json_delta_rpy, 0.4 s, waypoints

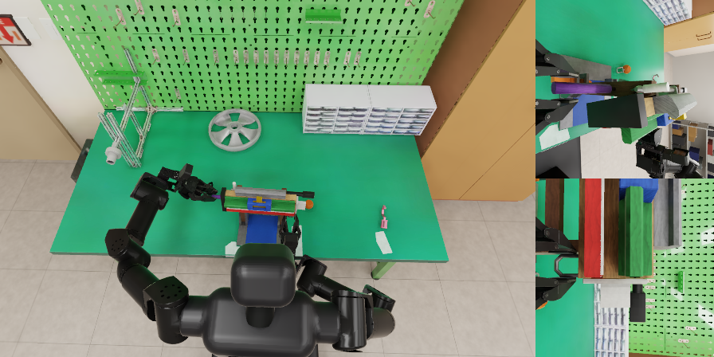R 457 -95 189, 100 -2 -1, -2 -100 0, 31. L 525 231 225, -3 -86 -50, -100 3 0, 29. Camera -151 -29 1428, 54 2 -84, 4 -100 0

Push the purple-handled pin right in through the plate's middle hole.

{"right": {"position": {"x": 0.0, "y": -0.1, "z": 0.0}, "rotation": {"roll": 0.0, "pitch": 0.0, "yaw": 0.1}, "grip": 0.23}, "left": {"position": {"x": -0.8, "y": -5.1, "z": -3.5}, "rotation": {"roll": 0.0, "pitch": 0.1, "yaw": -0.3}, "grip": 0.27}}
